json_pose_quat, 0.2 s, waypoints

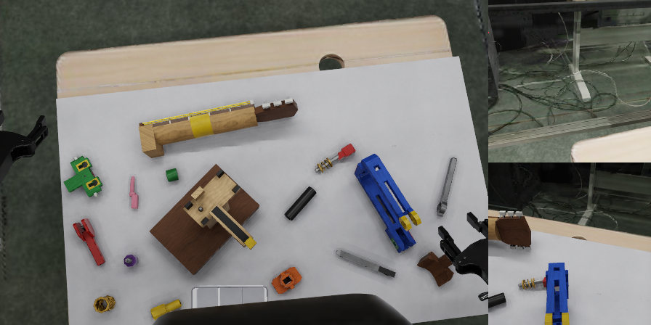R 171 -332 153, 75 24 -61, 32 -95 2, 45. L 421 352 159, 79 -18 -59, -23 -97 -1, 63. Camera 147 14 1018, 19 -2 -98, -11 -99 0
{"right": {"position": [0.171, -0.332, 0.153], "rotation": [0.063, -0.885, -0.148, -0.437], "gripper": 0.045}, "left": {"position": [0.421, 0.352, 0.159], "rotation": [0.048, 0.885, -0.107, 0.450], "gripper": 0.063}}

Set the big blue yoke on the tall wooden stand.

{"right": {"position": [0.142, -0.324, 0.134], "rotation": [0.070, -0.886, -0.149, -0.434], "gripper": 0.044}}
